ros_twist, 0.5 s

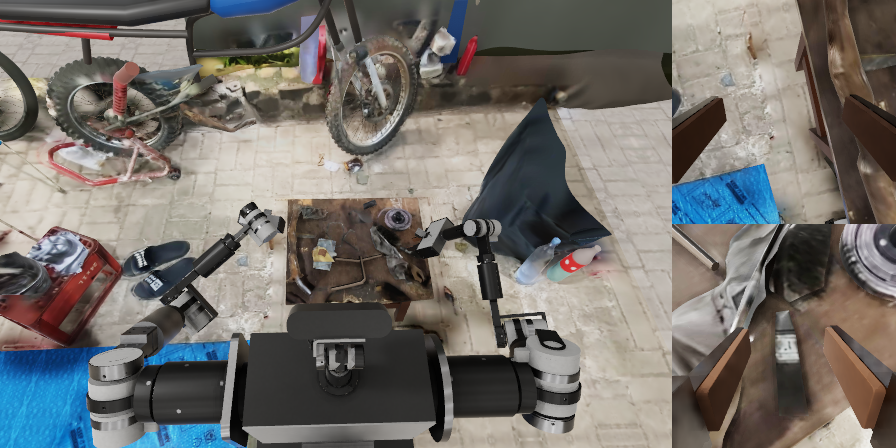R 595 -306 65, 29 46 -84, 85 -53 0, 41. L 639 225 116, 36 -8 -93, -21 -98 0, 70. Camera -172 16 1388, 55 -2 -84, -2 -100 1

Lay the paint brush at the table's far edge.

right_twist: {linear: {x: -0.001, y: -0.006, z: -0.024}, angular: {x: 0.01, y: -0.01, z: 0.05}}
right_gripper: {position: 0.042}
left_twist: {linear: {x: 0.000, y: 0.000, z: 0.000}, angular: {x: 0.00, y: 0.00, z: 0.00}}
left_gripper: {position: 0.070}
